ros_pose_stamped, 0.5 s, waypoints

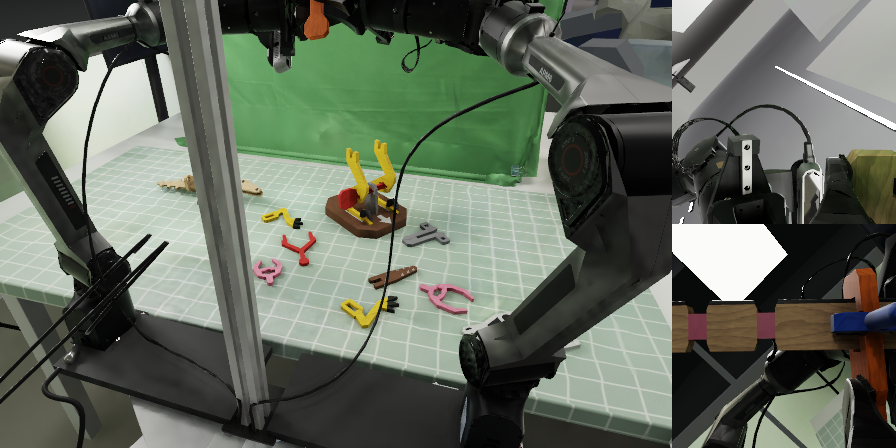R 221 -4 480, 24 97 6, 73 -14 -67, 18. L 299 5 458, 23 -97 4, 68 19 71, 24. Camera -390 -207 531, 81 25 -54, 29 -96 0
right_pose: {position: {x: 0.2212, y: -0.0042, z: 0.4803}, orientation: {x: -0.655, y: -0.203, z: -0.374, w: 0.625}}
right_gripper: {position: 0.0181}
left_pose: {position: {x: 0.2986, y: 0.0047, z: 0.4584}, orientation: {x: 0.605, y: 0.335, z: -0.195, w: 0.695}}
left_gripper: {position: 0.0239}

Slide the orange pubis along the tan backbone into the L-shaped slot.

right_pose: {position: {x: 0.2130, y: -0.0245, z: 0.4805}, orientation: {x: -0.655, y: -0.204, z: -0.373, w: 0.625}}
right_gripper: {position: 0.0174}
left_pose: {position: {x: 0.2985, y: 0.0047, z: 0.4584}, orientation: {x: 0.605, y: 0.335, z: -0.195, w: 0.695}}
left_gripper: {position: 0.0000}
